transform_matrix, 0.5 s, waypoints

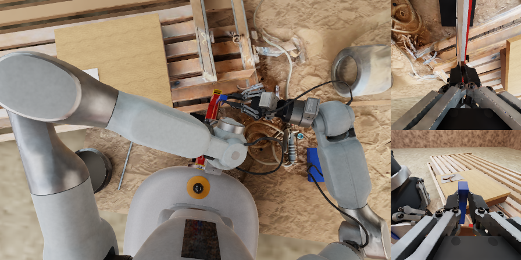R 419 -30 548, 11 97 -21, 99 -11 0, 14. L 360 -18 443, 31 2 -95, 11 99 6, 4. Camera 258 37 1233, 8 1 -100, 13 -99 0
right matrix: 0.027 0.994 0.105 0.419 0.211 -0.109 0.971 -0.030 0.977 -0.004 -0.213 0.548; gripper: 0.014
left matrix: -0.943 0.112 0.312 0.360 0.125 0.992 0.024 -0.018 -0.307 0.062 -0.950 0.443; gripper: 0.004

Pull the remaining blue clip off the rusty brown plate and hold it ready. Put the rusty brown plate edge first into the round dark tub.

right matrix: 0.023 0.994 0.109 0.419 0.212 -0.112 0.971 -0.044 0.977 0.001 -0.213 0.551; gripper: 0.000
left matrix: -0.944 0.110 0.312 0.360 0.124 0.992 0.026 -0.018 -0.307 0.064 -0.950 0.449; gripper: 0.000
